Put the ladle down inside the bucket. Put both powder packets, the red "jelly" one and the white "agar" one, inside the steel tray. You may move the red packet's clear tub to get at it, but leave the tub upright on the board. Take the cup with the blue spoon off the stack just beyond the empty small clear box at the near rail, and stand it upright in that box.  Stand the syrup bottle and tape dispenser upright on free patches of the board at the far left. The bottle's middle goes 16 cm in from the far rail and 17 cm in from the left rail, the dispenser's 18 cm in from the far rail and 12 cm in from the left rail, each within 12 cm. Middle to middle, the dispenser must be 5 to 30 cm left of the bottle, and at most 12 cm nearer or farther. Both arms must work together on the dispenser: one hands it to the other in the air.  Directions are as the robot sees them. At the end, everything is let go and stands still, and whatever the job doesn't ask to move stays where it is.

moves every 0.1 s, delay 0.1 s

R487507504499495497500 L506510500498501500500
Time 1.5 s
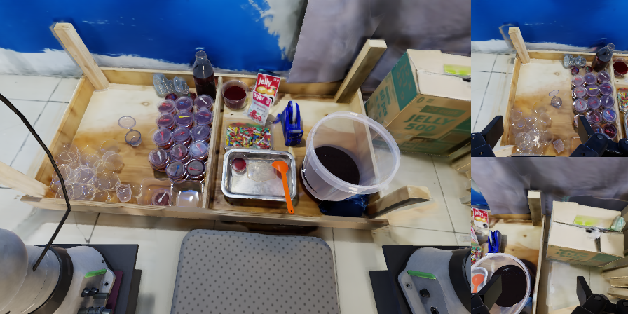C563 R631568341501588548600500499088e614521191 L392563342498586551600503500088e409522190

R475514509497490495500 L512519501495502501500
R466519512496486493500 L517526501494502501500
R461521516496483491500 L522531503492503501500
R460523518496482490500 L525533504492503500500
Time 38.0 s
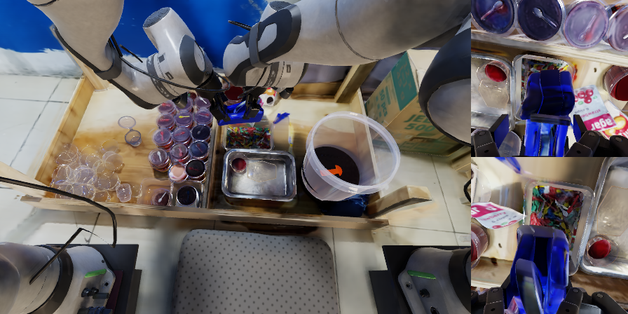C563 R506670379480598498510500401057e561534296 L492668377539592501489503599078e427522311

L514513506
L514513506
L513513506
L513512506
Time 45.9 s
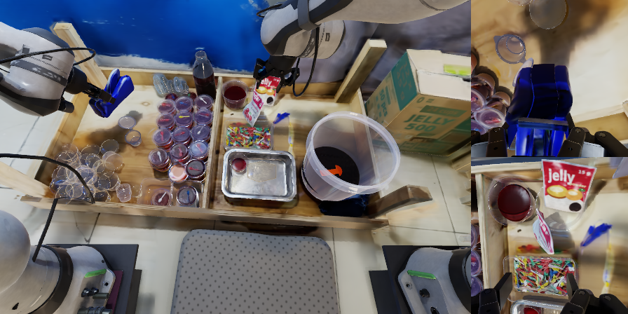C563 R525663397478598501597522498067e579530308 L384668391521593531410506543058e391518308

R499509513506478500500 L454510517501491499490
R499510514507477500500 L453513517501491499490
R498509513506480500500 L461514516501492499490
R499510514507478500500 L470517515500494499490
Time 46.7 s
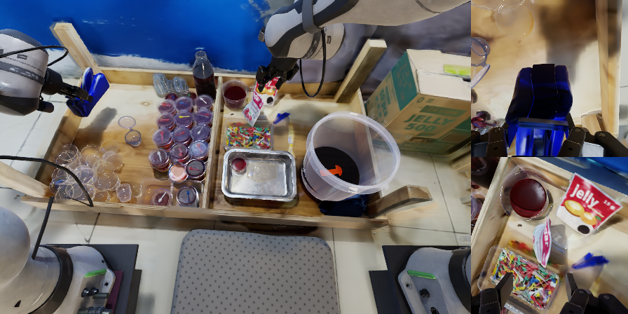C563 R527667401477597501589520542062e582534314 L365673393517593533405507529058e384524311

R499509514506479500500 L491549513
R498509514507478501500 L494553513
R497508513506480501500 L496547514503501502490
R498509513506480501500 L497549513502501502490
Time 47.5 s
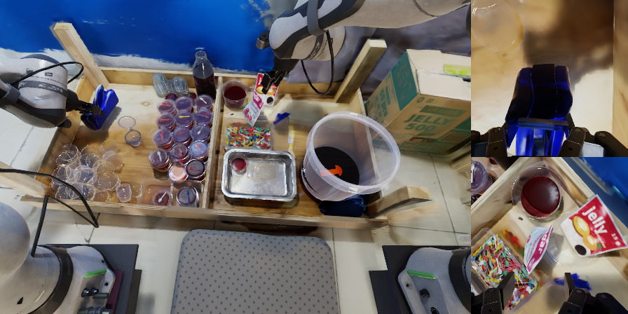C563 R529671405476597501567516572062e586539318 L365695394518593533405508529058e377540320

R496504508503492501500 L495533511502501502490
R496502507502495500500 L495523510502501502490
R496502506502497500500 L495516509502501502490
R495501506502497500500 L496512508502501502490
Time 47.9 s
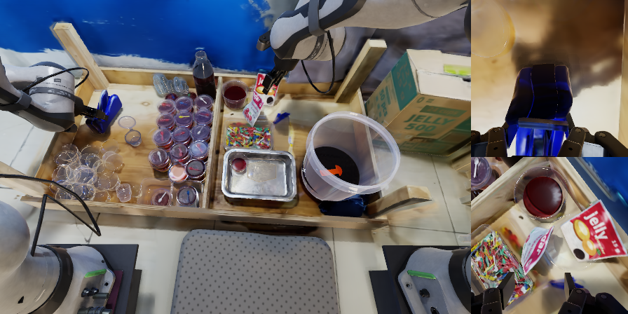C563 R529672406475597501564515575062e587540319 L365701395518593533405508529058e375546321

R496502505502497500500 L496511508502500502490
R497502505 L497511507502501502520
R498502504 L498511505501501502520
R499501503 L498509504501500501520
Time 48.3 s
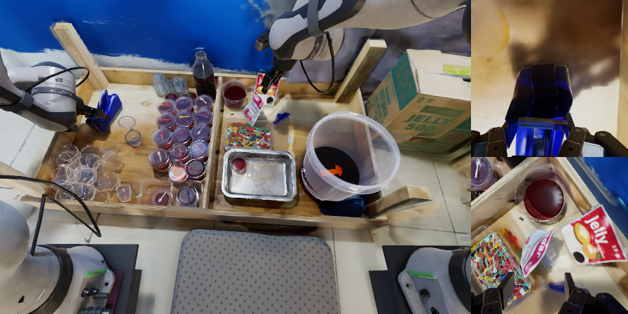C563 R528672407475597502562514577062e587540319 L365701396517592534405507530064e374547322

L498508502500500501513
L500509496499500500505
L501507493
L501505494
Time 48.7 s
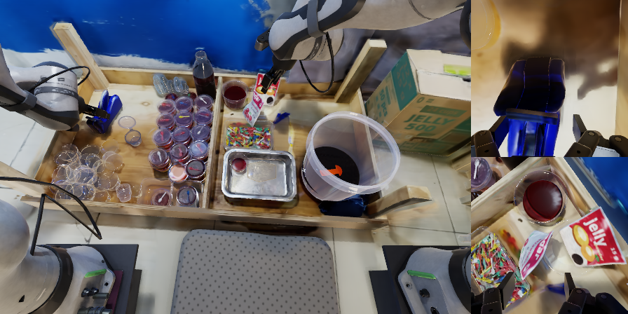C563 R528672408475597502562514577062e587541320 L364703398517592535405506529078e373549322

L500501496
L500499498
L500498498
L500498498
L500498498
L497484493
L495470488
L494462485
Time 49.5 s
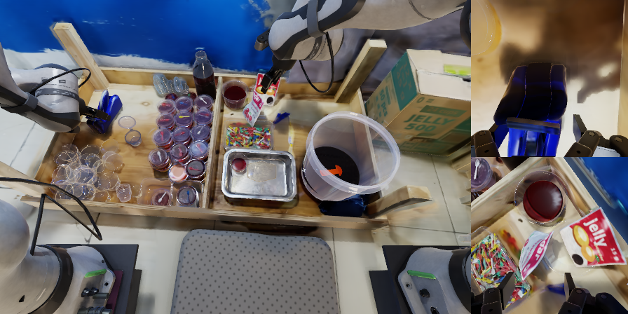C563 R528672408475597502562514577062e587541320 L363703397516592535405506529078e373548321

L496453480
L496451478
L499453476
L504464478499500497500
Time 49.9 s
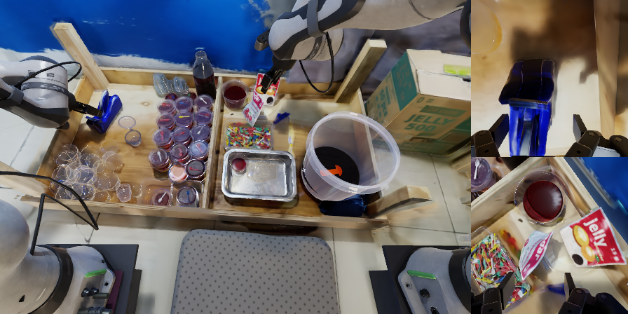C563 R528672408475597502562514577062e587541320 L359692395514592536405503530078e374540318

L506470480498500496500
L507475482498500496500
L507478483498500496500
L507480485498500497500
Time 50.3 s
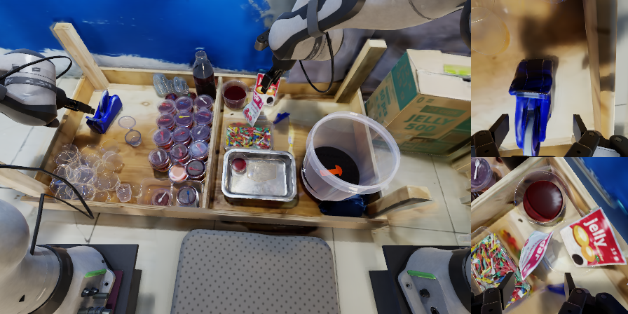C563 R528672408475597502562514577062e587541320 L358685391514592536404503529078e376533315

L508482486499500497500
L508485489499500497500
L508486489499500497500
L507486490499500496500
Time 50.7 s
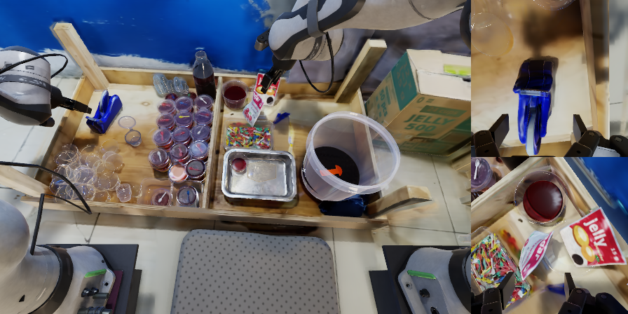C563 R528672408475597502562514577062e587541320 L358682390513592536405503530078e376530313

L507485489499500496500
L506486490499500496500
L507488491498500497500
L508490492498500497500
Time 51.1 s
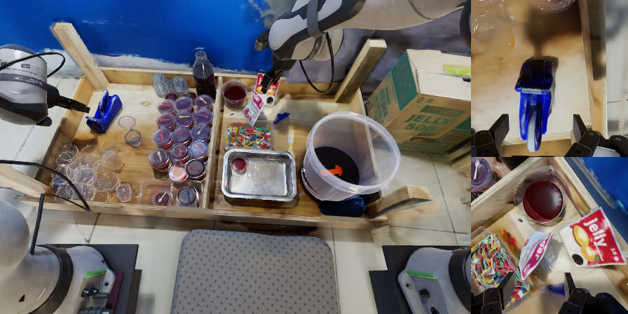C563 R528672408475597502562514577062e587541320 L358680389514592536404503529078e377528312

L508492492498500497500
L509494493499500497500
L509495493499501497500
L509495493499501497500
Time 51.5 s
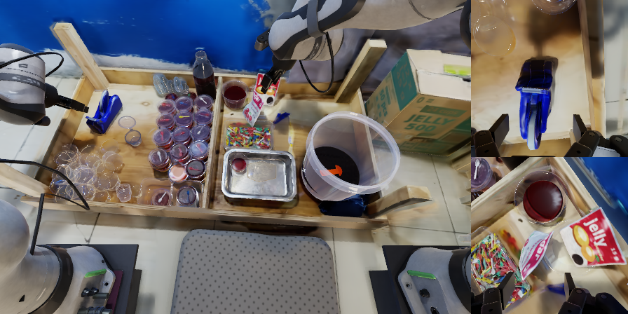C563 R528672408475597502562514577062e587541320 L358679388514592535404503529078e377527311

L507494495499500497500
L504495496
L502497498
hold
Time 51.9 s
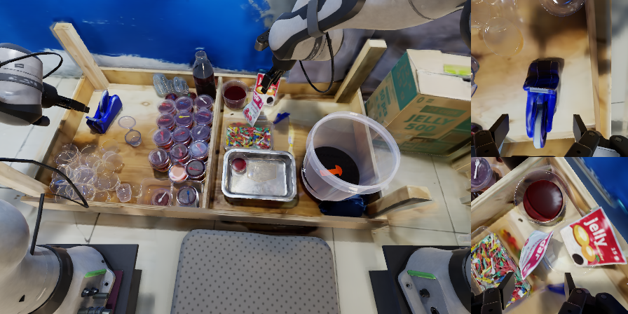C563 R528673407475597502562514577062e587541320 L360678387517592535405506529078e378525310

hold
L500502501
L500502501
L499502501
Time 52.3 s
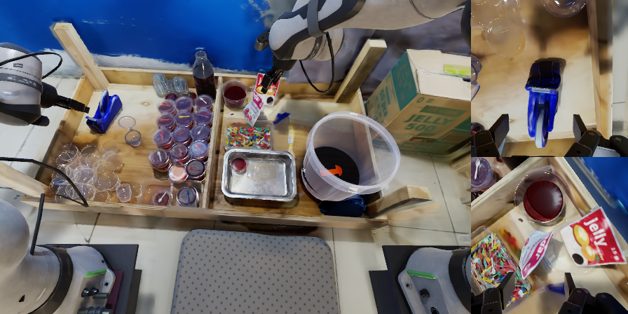C563 R528672407475597502562514577062e587541320 L360678387517592535405506529078e378525310

L499502501
L499502501
L499502501
L499501501
L499501501
L499501501
L499501501
L499501501
L499501501
L499501501
L500501502
R497501499500508500500 L507496503501508503500
R494502497500516500500 L515490505502516506500
R492503495500523500500 L522484506503522509500
R490503493500525500500 L525479506504525510500
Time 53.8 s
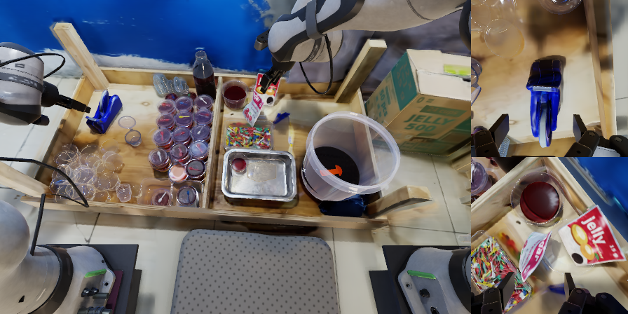C563 R527673407476597505570513570062e585540319 L363677388517593534408503540078e380524310

R491502493499524500500 L526475503504527511500
R493501494499522500500 L526473500505527512500
R496501496499519501500 L525472498505527512500
R498501497499517501500 L525472497505527512500
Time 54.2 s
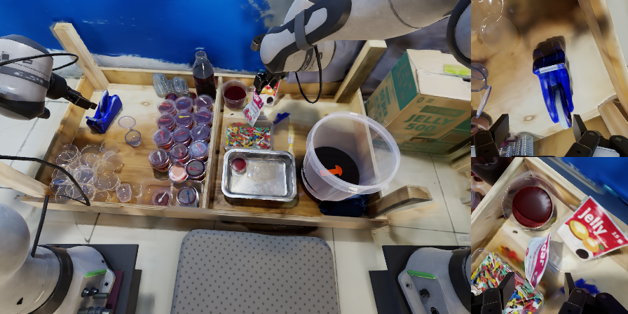C563 R524674406478597511584513553062e580540316 L371672392518593533422493562078e384522309

R498503497499513501500 L524473497504527513500
R497505497499510501500 L524473497504527513500
R493516499499506501500 L525474497504527513500
R491527501500504501500 L524474497505527513500
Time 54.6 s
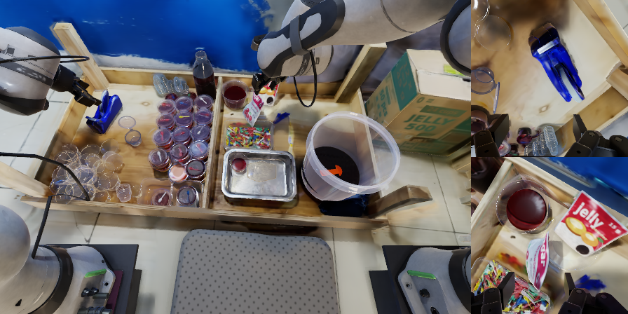C563 R523674405479597512588513545062e578541315 L379666394517593532442483580078e388518307

R489538504 L523475497505527513500
R488546507 L522476498505527513500
R486546510 L523477498505527512500
R485542513 L523478499505527512500
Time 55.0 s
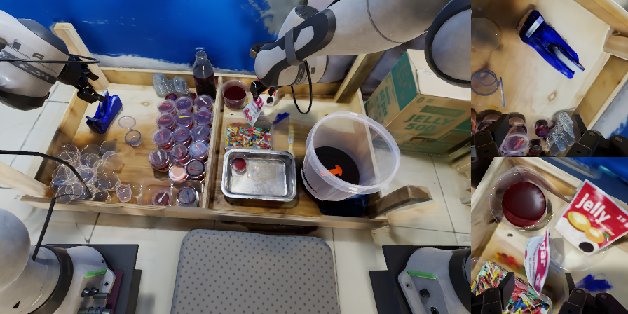C563 R523683404480597512589512544062e576545316 L386661395516594531468475591078e393514305

R485533513 L523479500505527512500
R486526513 L523479500505527513500
R488518511 L523480501505527513500
R489513509 L522480501505527513500
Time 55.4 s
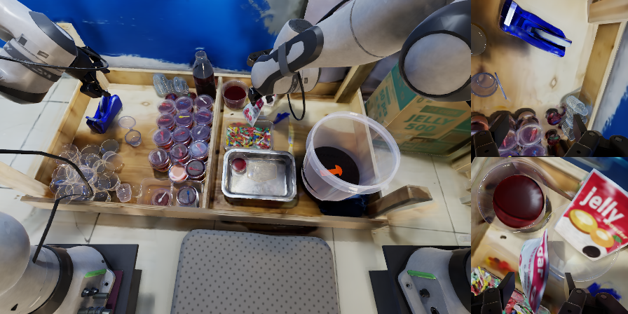C563 R521690405480597513589512544062e575551318 L395657397515594531496470595078e397512303

R490510508 L522481502506527512500
R491509507 L521481502506527512500
R492509506499502502460 L522482503506527512500
R493508504499501502460 L523483503505527512500
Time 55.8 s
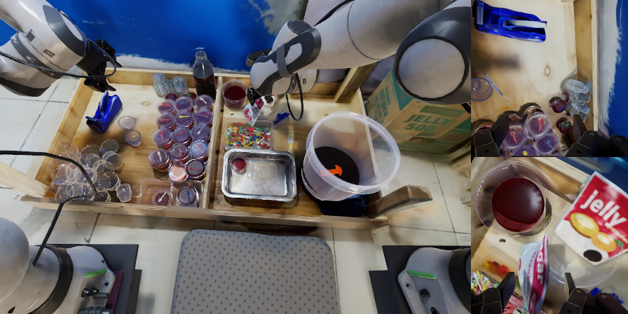C563 R520691407480597513589513543059e574554319 L403653400514594531525467591078e401511302

R494506503499501501460 L527483505506527512500
R496503501499500501460 L530483507506527512500
R498500500499500500461 L533483510506527512500
R500498499499500500470 L534483512506527512500
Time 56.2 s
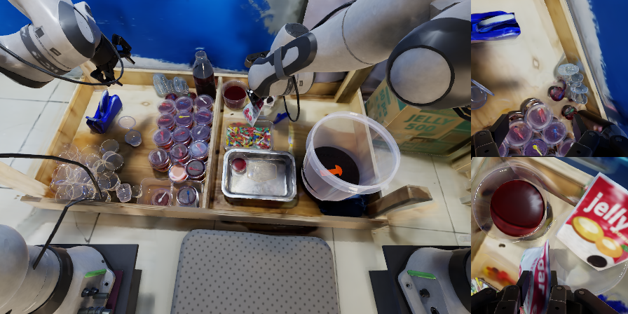C563 R519693408479597514589513543020e574556319 L413650402512594531552468579078e405510301

R501498498499500500480 L535484515506527511500
R502499497499500500481 L535485517506527511500
R503500497499500499482 L535487519505527510500
R503500497499500499482 L536490520505527510500
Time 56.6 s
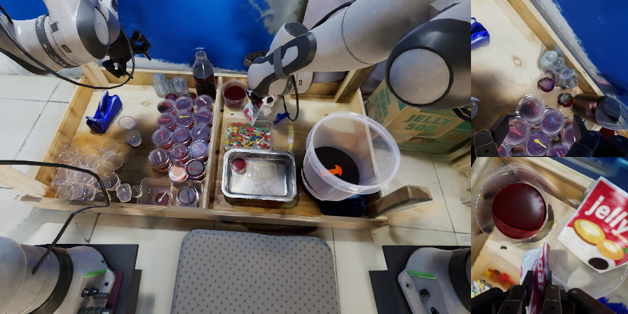C563 R518693408478597514589514542018e574556319 L424646406510594532575471560078e410510301

R501485498 L535494520504526510495
R499470499 L534497520504525510495
R499466500 L525501517502519508500
R499456499500499499484 L525502518502519507500
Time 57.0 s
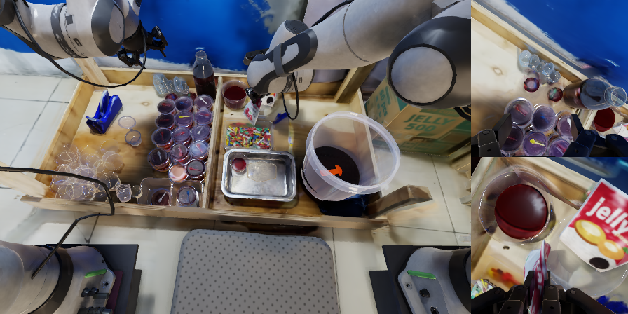C563 R517689408478597513589515542011e574554319 L436643410510593534589477539073e414511302

R501451497500500499489 L527502519502520508500
R503458494500500498489 L522502518502517507500
R506462485500493498489 L527502520502519507500
R508467478501486497490 L531502521503522508500
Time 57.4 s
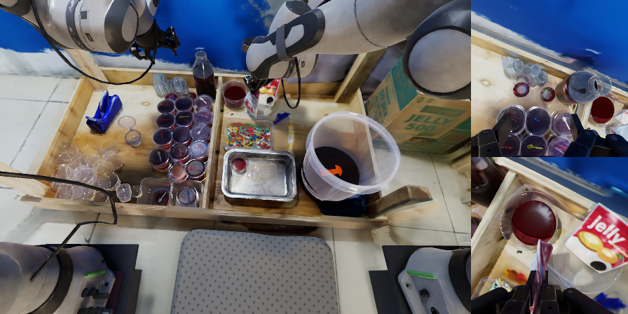C563 R515677409476596512589517543010e575548317 L443644414509593535596482522073e417513304

R510473469501479497490 L536502523503525509500
R511477465501476497490 L537502523503524509500
R510481469501479498490 L529503520502519507500
R511484474501482499490 L524503518502516506500
